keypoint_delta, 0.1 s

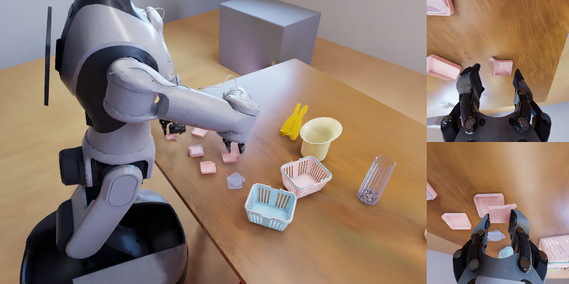R 89 875 966, 0 100 0, 99 0 12, 38. L -186 878 1097, 0 100 0, -97 0 -23, 59. Camera 918, 0 65 76, 100 0 0

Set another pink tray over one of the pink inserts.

R491503500511500501489501498 L493504505504500501496500499
